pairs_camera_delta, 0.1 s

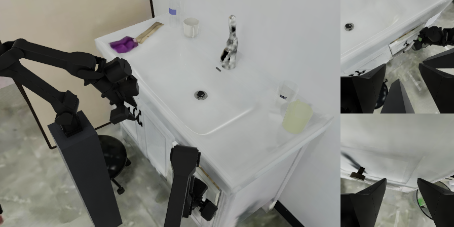R 125 337 1243, 48 11 87, 73 50 -46, 55. L -129 -8 1084, 53 56 64, 2 74 -67, 61. Camera 890, 0 -67 -74

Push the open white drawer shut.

R: position x=+3 y=+0 z=+3 rotation rx=+0.5 ry=+0.0 rz=-0.5 grip=+1 | L: position x=+0 y=+0 z=+0 rotation rx=+0.0 ry=+0.0 rz=+0.1 grip=-1
